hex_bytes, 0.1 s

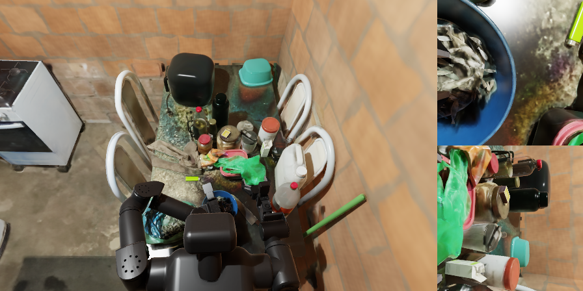R 204 1153 557, -16 24 96, 99 0 17, 107. L 22 1282 435, 9 93 35, 93 -21 29, 39. Camera 1379, 2 84 55, 100 -2 0

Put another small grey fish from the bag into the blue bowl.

80080080080080080000080580A7EA800800800A00
